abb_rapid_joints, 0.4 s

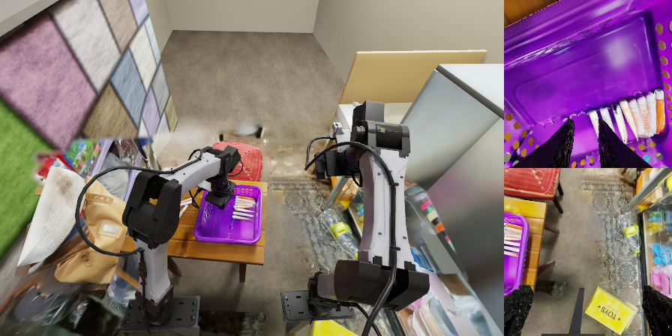R joints -14 78 98 -85 -6 -12, 276 -275 308, 43 0 -90, -1 -100 -1, 94. L joints -28 113 87 -64 0 -89, 324 58 73, -1 1 -100, 87 -49 -2, 23. Camera -125 -19 810, 64 -4 -76, -5 -100 1
T_ROB_R: MoveAbsJ [-13.7,77.9,98.0,-84.8,-5.7,-12.0], vmax, fine, tool0;
T_ROB_R: g_MoveTo 94.0;
T_ROB_L: MoveAbsJ [-28.1,113.2,86.7,-64.1,-0.1,-89.1], vmax, fine, tool0;
T_ROB_L: g_MoveTo 22.9;

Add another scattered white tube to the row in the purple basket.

T_ROB_L: MoveAbsJ [-16.6,106.8,84.2,-67.7,-0.3,-61.6], vmax, fine, tool0;
T_ROB_L: g_MoveTo 24.3;
